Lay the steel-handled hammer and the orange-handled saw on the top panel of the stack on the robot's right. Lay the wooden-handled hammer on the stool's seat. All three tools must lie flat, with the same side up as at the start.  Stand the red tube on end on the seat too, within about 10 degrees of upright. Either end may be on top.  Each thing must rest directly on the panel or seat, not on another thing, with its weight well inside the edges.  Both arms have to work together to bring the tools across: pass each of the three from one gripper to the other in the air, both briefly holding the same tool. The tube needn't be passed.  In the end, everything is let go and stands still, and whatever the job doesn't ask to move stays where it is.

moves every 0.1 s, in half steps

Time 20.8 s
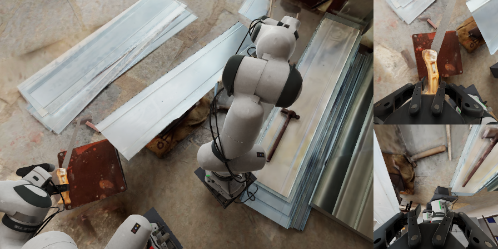C571 R580749376468574441587499452068e553638328 L375742263507599512598491515040e465630197

R376444502500500500500 L573464605500524500490
R376444499 L575468607498524499490
R374446501500498500500 L579468605498524499490
R376450499 L580472603497522500490
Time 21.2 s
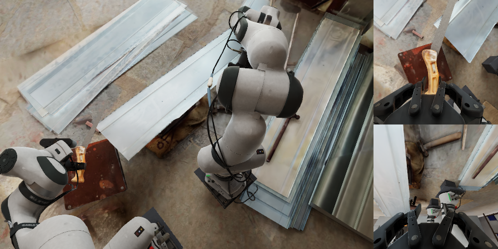C571 R555736376470574440588498453068e548632316 L392736285509599509600491497040e465630196

R374450498499500502500 L580474603499522502490
R372452497 L584478601499522502490
R372454497500500503500 L584478601496522502490
R371456495 L587480601496522502490
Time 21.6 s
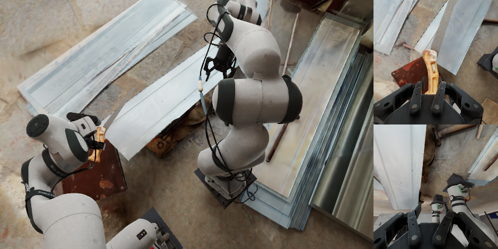C571 R529725375469573439589499454068e545630309 L410732306508600506598493480040e461628201

R369456491499500502500 L587480601498522503490
R370458490 L586480595496520505490
R369460491500498500500 L589480595496518505490
R368464489 L583484590496518505490
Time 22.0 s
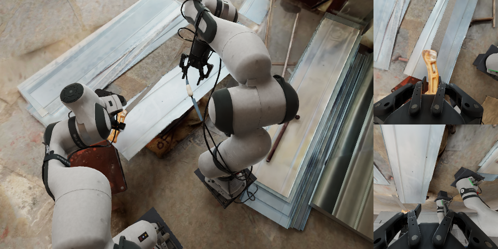C571 R502716372471573438590499456068e542629305 L428728325505600503594496465040e456627211

R365464486 L574486581496516505490
R366470482499500502500 L557488560498512503490
R366476482 L546488549498508503490
R365486476 L519494522
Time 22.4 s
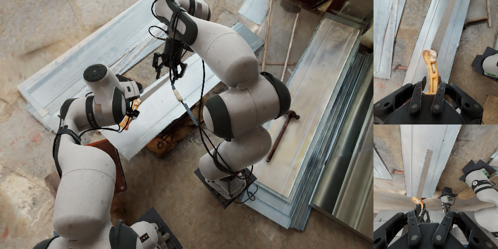C571 R475709367471572437591499458068e538629305 L440727337503600501591498458040e452628220

R365494473 L505498506
R377510460499500502500 L497498498
R389526454 L498496499
R427538460 L500496500
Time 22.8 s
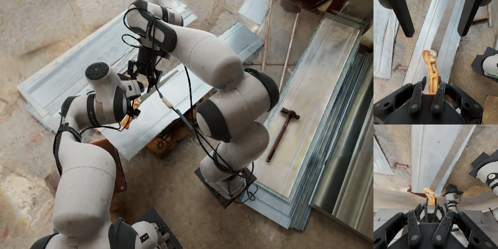C571 R451711358472572436591499459068e533630306 L440727337503600501591498458040e452628221

R457540468 L500496500
R484522485
R491508496
R495500504
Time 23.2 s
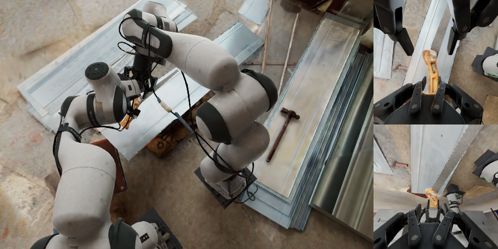C571 R448714354472572437591499459068e533629305 L440726337503600501591498458040e452628221

R496502502
R496504502
R496504502
R495504504
R495504504
R496504502
R496502502
R496502502
R496502502
R496502502
R496502502
R498504503
hold
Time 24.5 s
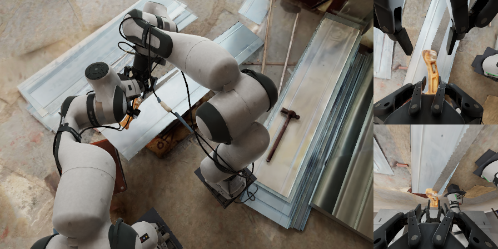C571 R448715355471572437591500458068e533629305 L440726337503600501591498458040e452628220

hold
hold
hold
R492514487
R485528474
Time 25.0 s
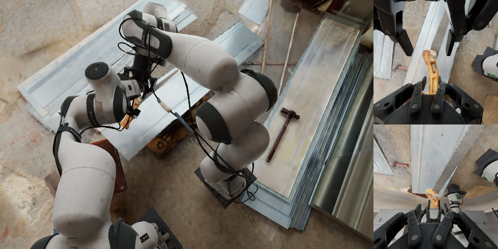C571 R447716353471572437591499458068e533629305 L440726337503600501591498458040e452628220

R482540464
R484538465
R487532470
R486530472
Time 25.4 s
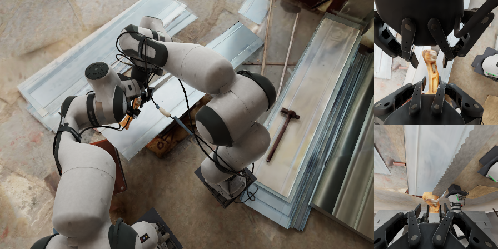C571 R444724347471572437591499458068e532629304 L440726337503600501591498458040e452628220

R492518484502500501460
R499504494502500501460
R503496500500500500460
R501498498500500500460
